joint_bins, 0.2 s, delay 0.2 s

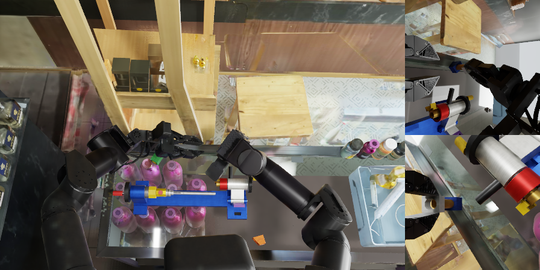R joints -48 -25 62 -82 67 -1 87, 530 -155 86, 33 -29 -90, 65 76 -1, 29. L joints 105 154 51 -52 79 -30 -41, 517 9 111, 8 -88 -47, -100 -9 -1, 28. Camera 52 12 1342, 39 -1 -92, 2 -100 2

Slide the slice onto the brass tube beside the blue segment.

128 128 129 129 128 128 127 0 128 128 128 128 128 128 128 68
